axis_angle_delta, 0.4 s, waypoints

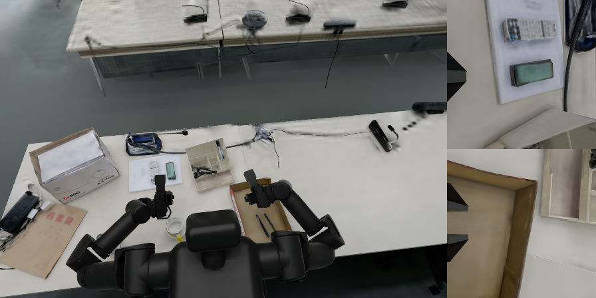R 373 -191 96, 37 13 -92, 32 -95 -1, 27. L 429 226 100, 61 -2 -79, -2 -100 0, 0. Camera -149 -23 1366, 54 -4 -84, -9 -100 -1

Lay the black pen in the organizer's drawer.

right position: -8.7 -3.6 -3.6; rotation: -0.36 0.89 0.27 4.7; gripper: 2.8
left position: -0.1 0.0 0.1; rotation: -0.60 -0.38 -0.71 0.1
